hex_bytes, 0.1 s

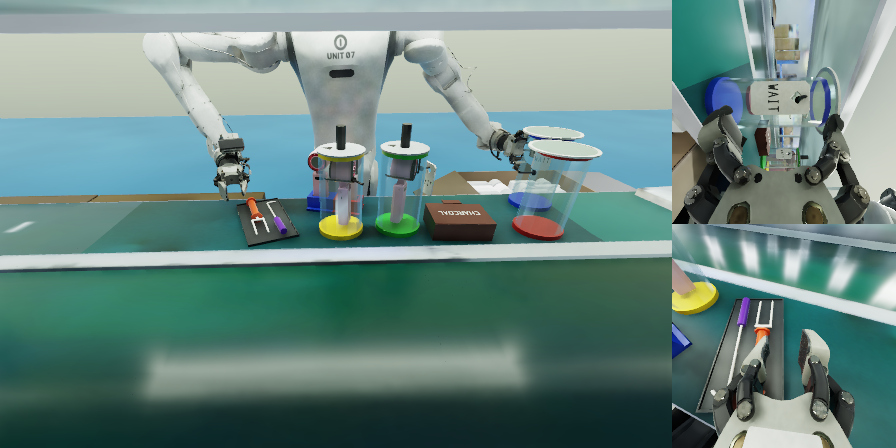R -294 361 811, 35 32 -88, -93 -3 -37, 41. L 651 304 998, 19 -1 -98, 0 -100 1, 112. Camera 441, 0 50 87, 100 1 0

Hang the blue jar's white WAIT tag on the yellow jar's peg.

800800800800800800A5C8118008667DB7D7805108
